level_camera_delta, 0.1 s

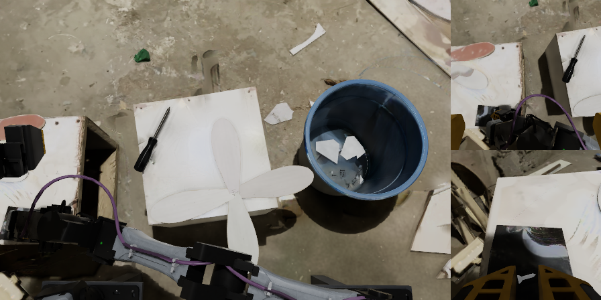R -451 842 16, -93 36 8, 8 1 100, 13. L -328 503 131, 0 89 46, 100 0 0, 93. Camera 1174, 0 97 22, 100 0 0

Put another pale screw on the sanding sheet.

R500498502500501500495 L500500500
